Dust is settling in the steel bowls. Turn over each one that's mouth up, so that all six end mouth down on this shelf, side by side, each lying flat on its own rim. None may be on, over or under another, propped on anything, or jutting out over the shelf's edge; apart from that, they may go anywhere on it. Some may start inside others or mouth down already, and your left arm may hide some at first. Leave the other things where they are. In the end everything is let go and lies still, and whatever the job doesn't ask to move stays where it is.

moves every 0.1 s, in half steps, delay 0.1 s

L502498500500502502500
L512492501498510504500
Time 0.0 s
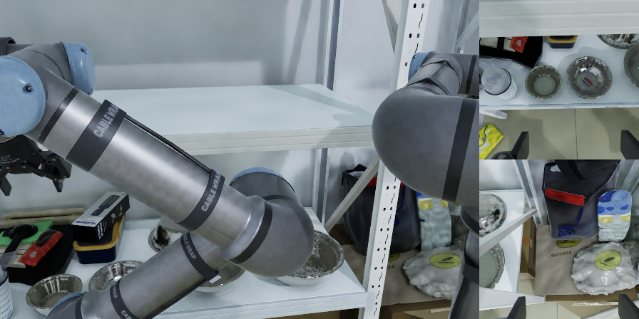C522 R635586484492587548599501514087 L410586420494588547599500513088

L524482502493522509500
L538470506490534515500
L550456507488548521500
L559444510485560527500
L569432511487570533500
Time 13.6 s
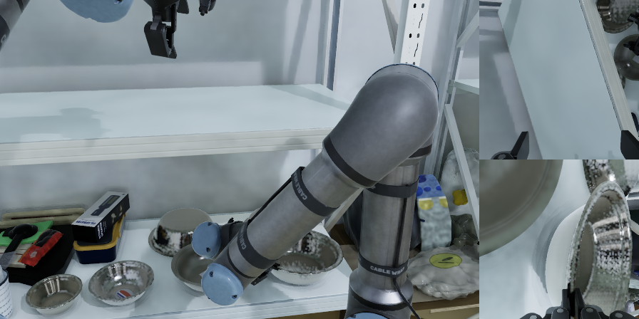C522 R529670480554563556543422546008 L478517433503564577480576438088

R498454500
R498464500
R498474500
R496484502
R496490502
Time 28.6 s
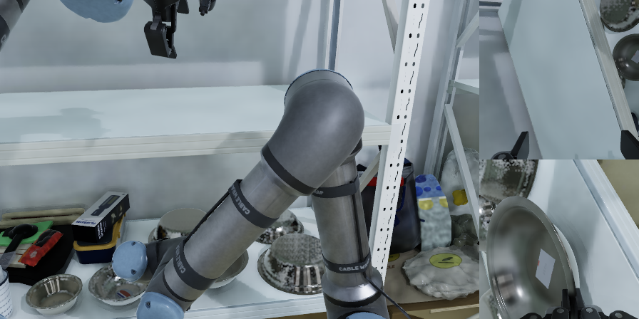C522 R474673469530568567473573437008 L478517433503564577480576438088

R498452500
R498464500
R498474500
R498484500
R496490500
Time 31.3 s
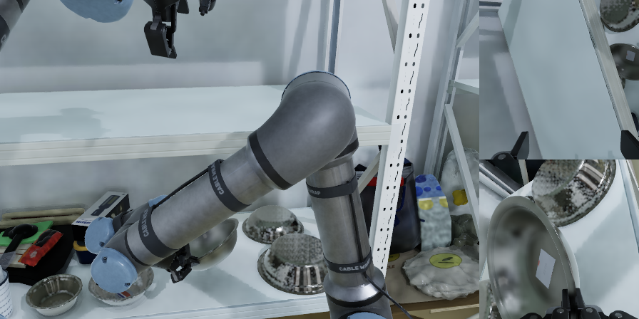C522 R476661472555561558523555420008 L478517433503564577480576438088

R511470513472484439492
R511470513472484439492
R511470513472486437492
R509470513472486437492
R509470513470486437492
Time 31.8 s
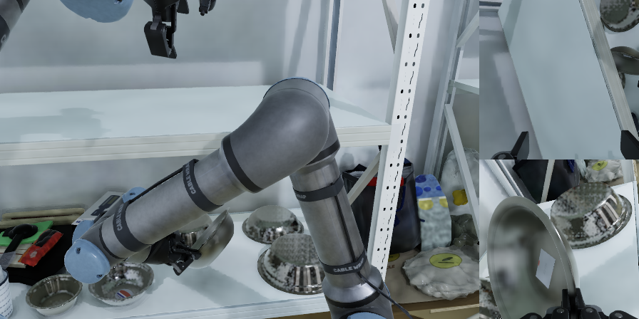C522 R478656474569547555546530416008 L478517433503564577480576438088

R509470513470484439492
R509472515468484438492
R507472515468484440492
R507474515468484440492
R507476515468486442492
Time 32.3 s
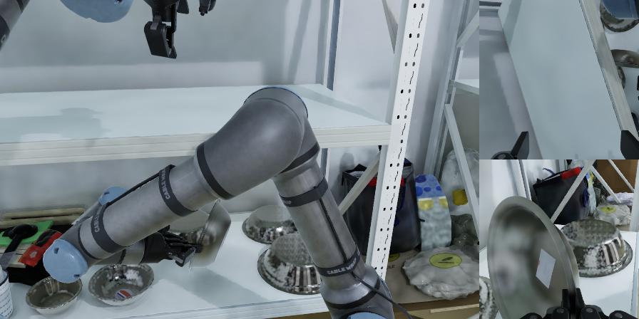C522 R479652475577534554557502418008 L478517433503564577480576438088

R507478515468486442492
R507478515466486442492
R507480515465486444492
R507482515463486444492
R507486515461486444492
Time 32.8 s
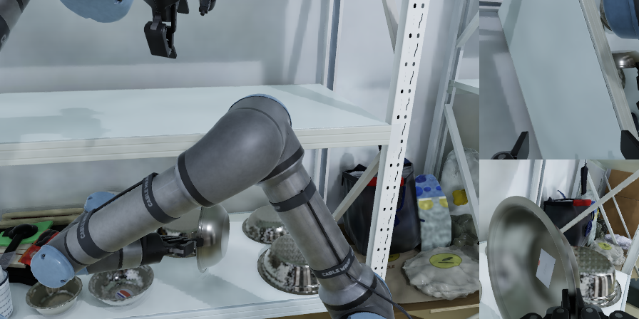C522 R480649477581520555559471425008 L478517433503564577480576438088

R505488515461486444492
R505490515459486446492
R505492515459486446492
R505494515459488448492
R505496515457488447492
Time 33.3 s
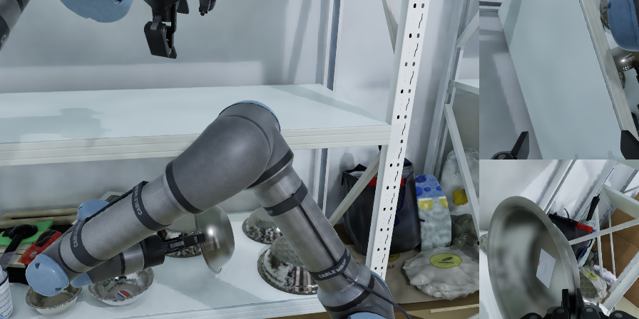C522 R481647479581508559550438440008 L478517433503564577480576438088

R505498515457490449492
R505500515455490449492
R505502515455490451492
R505504515453490451492
R507506515453492451492
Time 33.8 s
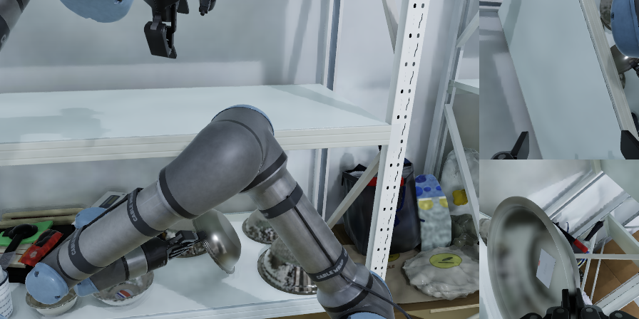C522 R481647481578502562534415460008 L478517433503564577480576438088

R507508515451492451492
R507508515450492453492
R507510513448492453492
R505510513448494455492
R505512513446494454492
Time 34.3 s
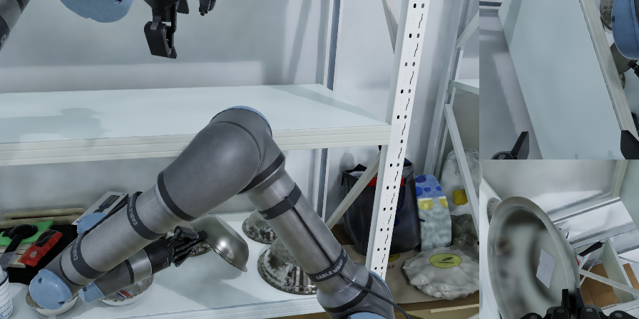C522 R482648483576499565514403482008 L478517433503564577480576438088

R505516511459496466492
R503520508472496477492
R503522506485498486492
R502526504493500493492
R502522502
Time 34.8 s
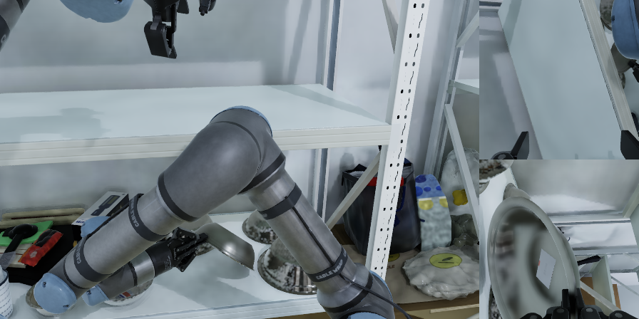C522 R482651484575500567501400499008 L478517433503564577480576438088

R502516502
R495516493494500503515
R487518487491500509515
R480522482486500515515
R476524478484500519539
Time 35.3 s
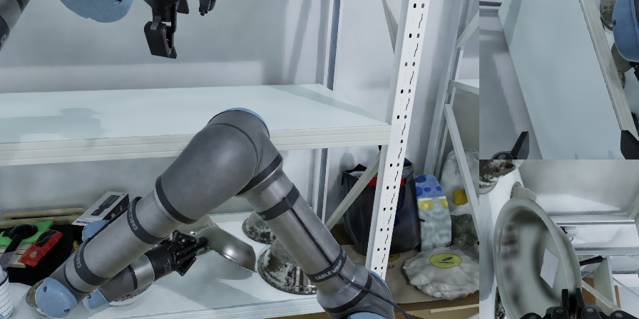C522 R481654483575503566502400502017 L478517433503564577480576438088

R474528477480500522531
R474532477479500524525
R476532478479500524524
R480536482477500526530
R483540484477500526519
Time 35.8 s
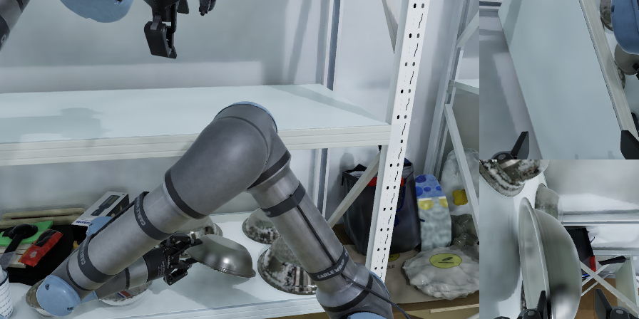C522 R477659480574518565514402512048 L478517433503564577480576438088

R487542489477498526520
R493544493479498524538
R498544498480498522525
R502546500482500520519
R504544502482500520519
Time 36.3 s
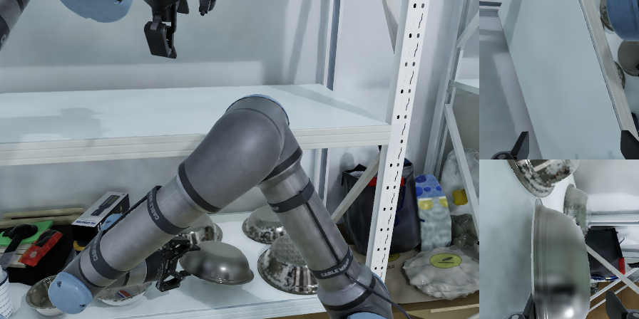C522 R476667479570536562527407524084 L478517433503564577480576438088

R502546502484500519505
R502546500484500517500
R500546500486500517500
R500546498486500515500
R491530491491500511500
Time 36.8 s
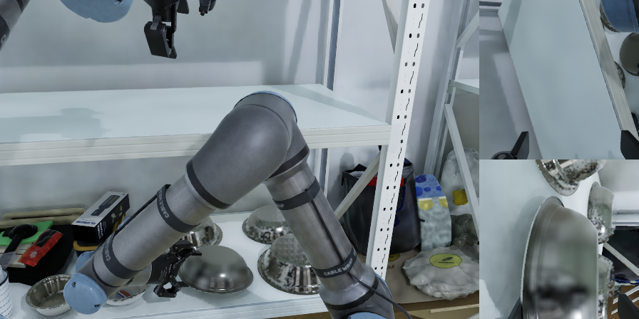C522 R476674479566546559534411531087 L478517433503564577480576438088

R481514484493500507500
R476500479495500506500
R474484477
R474472477
R478466480
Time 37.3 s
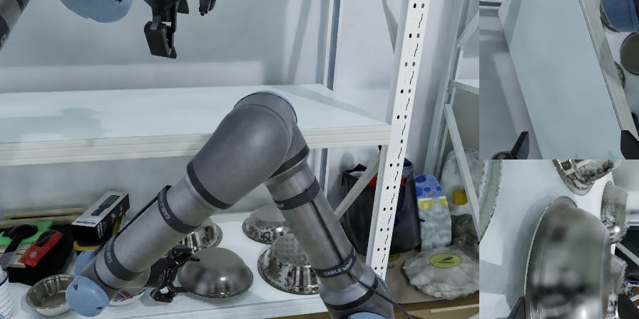C522 R473675476565550557537413534087 L478517433503564577480576438088

R481458484500500500489
R485454486500500500489
R487450489502500500489
R489450491
R491450491502500500483
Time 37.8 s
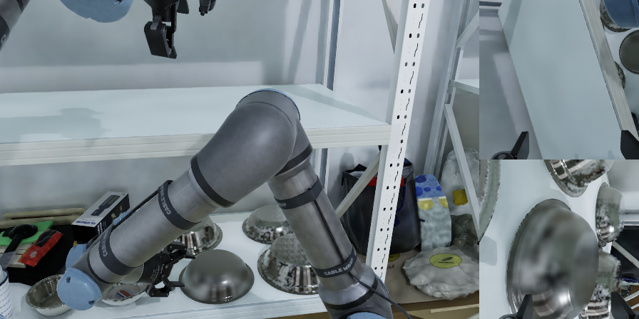C522 R471669474565550558537413533076 L478517433503564577480576438088

R491448493500500500484
R491448493500500500484
R493448493
R494460495
R496472496
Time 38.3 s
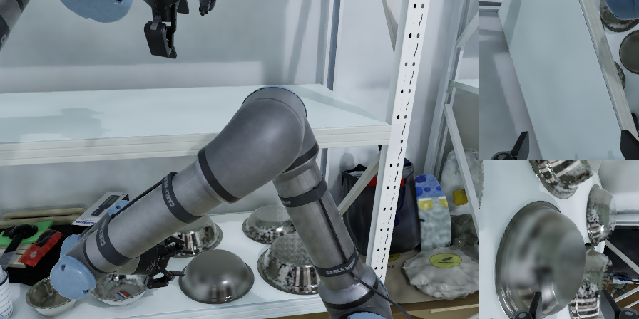C522 R470662473565550558537413533060 L478517433503564577480576438088

R498482498
R498488498
R498494500
hold
hold
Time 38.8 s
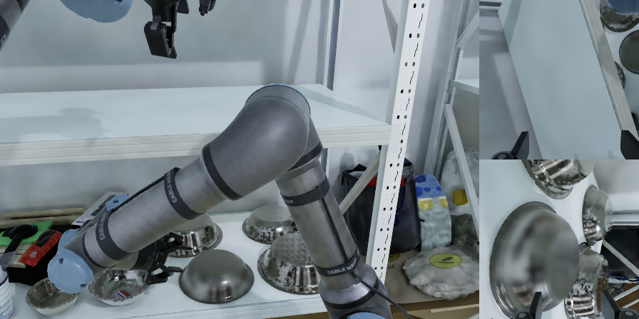C522 R470660473565550558537413533060 L478517433503564577480576438088

hold
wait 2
R467504491498494504500
R383510466489480509500
R274516425478462516500
R292516429480464514500
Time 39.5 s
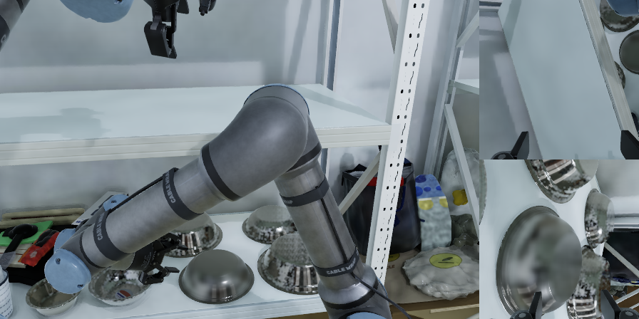C522 R462660471561553559538415537060 L478517433503564577480576438088

R227516392474452519500
R294512413480462514500
R270510390478456516500
R299506395480460514500
R349504419487470511500
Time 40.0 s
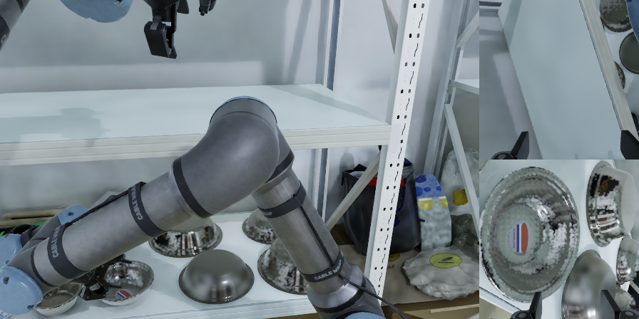C522 R426662457542564564535424554060 L478517433503564577480576438088

R401502444491480507500
R445502466496488504500
R474502483498494502500
R487502491
R494502495
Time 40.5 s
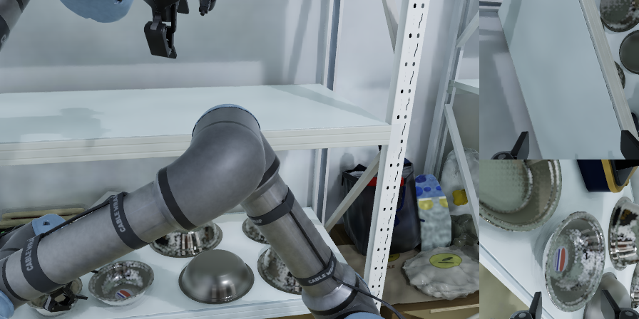C522 R414662450534568565532427560060 L478517433503564577480576438088

hold
hold
hold
hold
hold
R502510502500500500474
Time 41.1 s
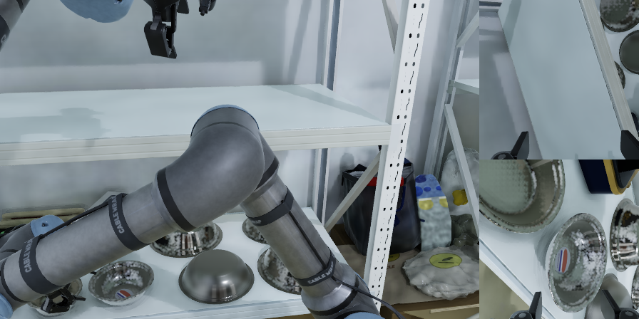C522 R413662450534568565532427560060 L478517433503564577480576438088

R502520504500500500474
R501530506500500500474
R501538508
R501540510500500498488
R501542512
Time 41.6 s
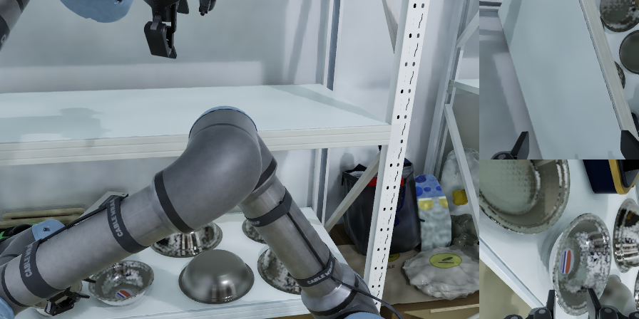C522 R413666450534568565532427561034 L478517433503564577480576438088

R503542514
R504542517
R506540519
R508538519
R510536521
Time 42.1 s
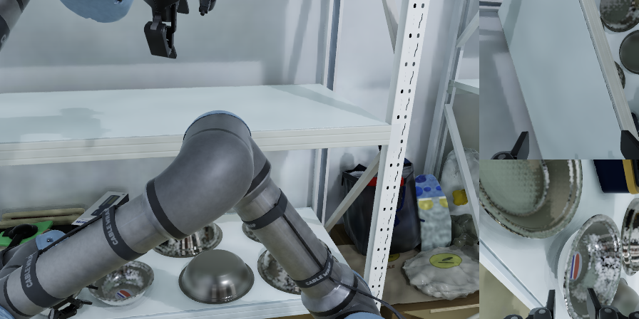C522 R414672452534568565531427560034 L478517433503564577480576438088

R512536523
R512532525
R512530525
R512526525
R514524523
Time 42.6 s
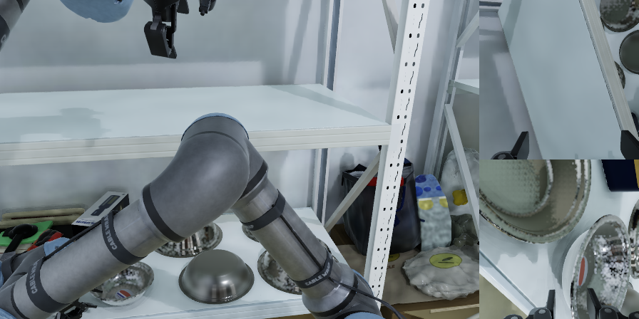C522 R415677455534568565531427560034 L478517433503564577480576438088

R510518519
R509512513
R505508509500500500466
R503504506500500500466
R504502504500500500466
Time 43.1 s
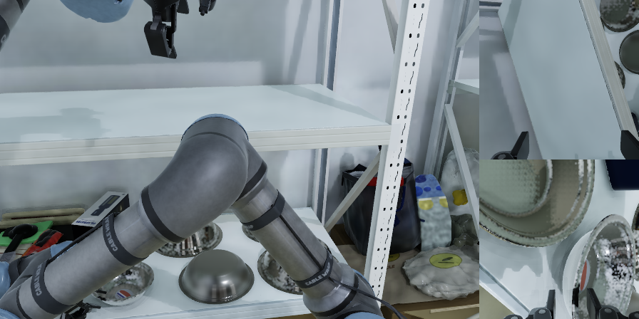C522 R416679457534568565531427561033 L478517433503564577480576438088

R502502504
R502500502500500500481
R502500500500500500492
R502490500500500500492
R502480500500500500492
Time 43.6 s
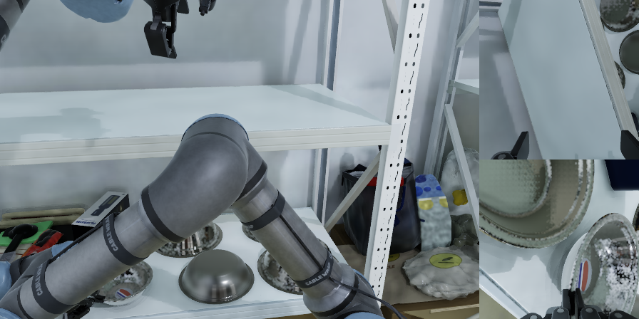C522 R416679458534568565531427560008 L478517433503564577480576438088

R500468500
R500460500
R498454500
R496452498
R496450498
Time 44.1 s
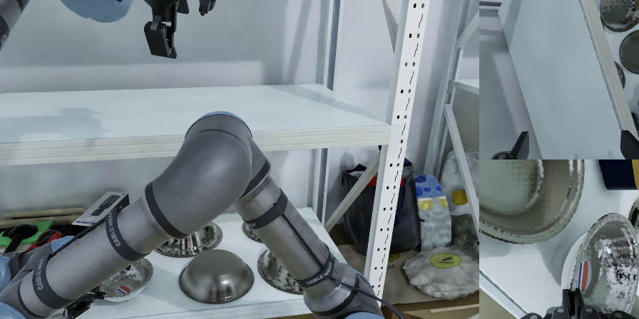C522 R417675458534568565531427560008 L478517433503564577480576438088

R496450498
R496460498
R496470498
R496480498
R496486500
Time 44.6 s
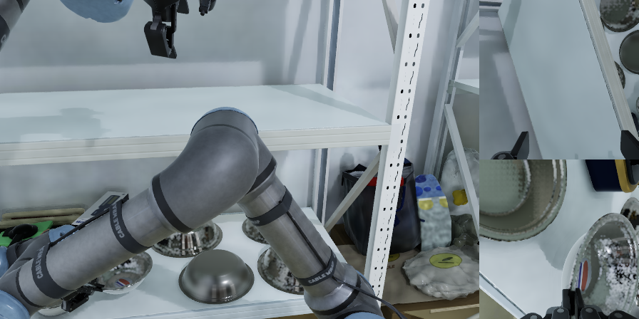C522 R417670458534568565531427560008 L478517433503564577480576438088

R498492500
R498496500
hold
hold
hold
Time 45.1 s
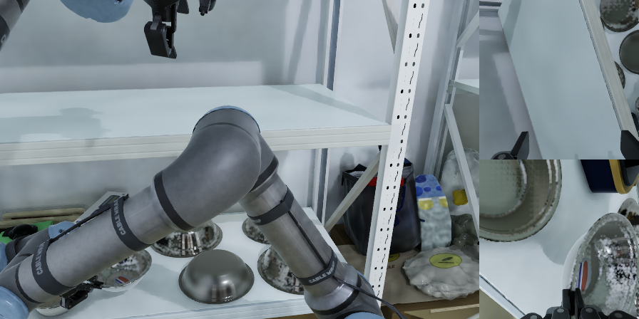C522 R416669458534568565531427560008 L478517433503564577480576438088

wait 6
R504500504511508509492
R505496511522516520492
R504490517531522529492
R506486519537528536492
R506482521540530540492
R508480523542530542492
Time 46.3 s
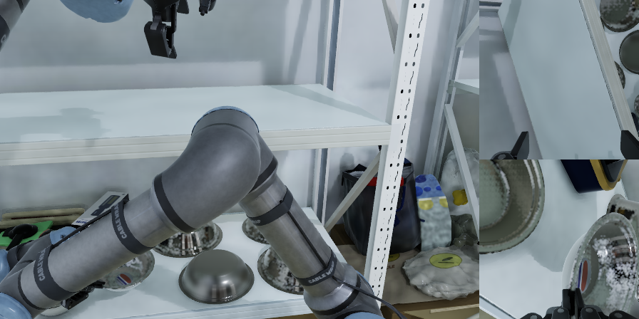C522 R417668460533563570546424547008 L478517433503564577480576438088

R508478523544530545492
R510478523544530545492
R510478523544530547492
R510478523544530547492
R512478523541530548492
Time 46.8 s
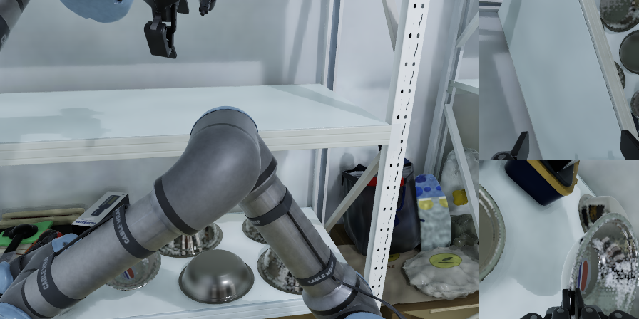C522 R419666463531553579568430521008 L478517433503564577480576438088

R512478523541528548492
R512480525541528548492
R512480525541528548492
R510480525541526548492
R510480525541526550492
